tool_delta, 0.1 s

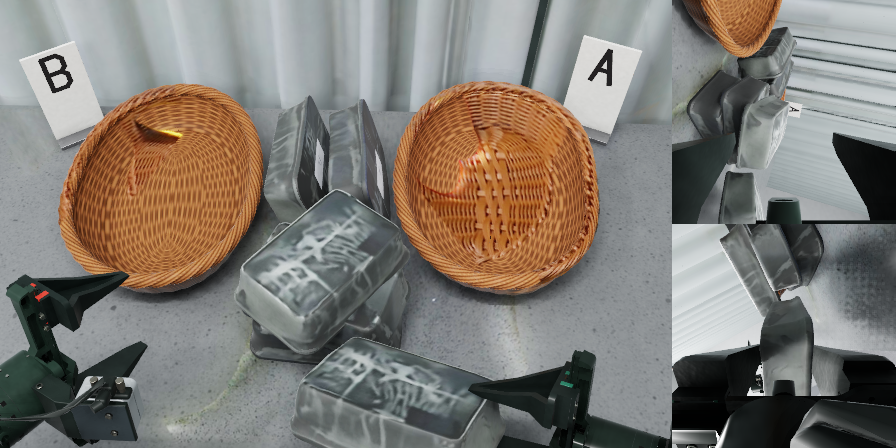R 109 565 252, -86 22 45, -3 88 -47, 46. L -208 521 329, 57 21 79, 0 -97 26, 84. Camera 699, -2 77 64, 100 3 0

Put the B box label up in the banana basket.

R498504501499497501454 L500507502500498504500
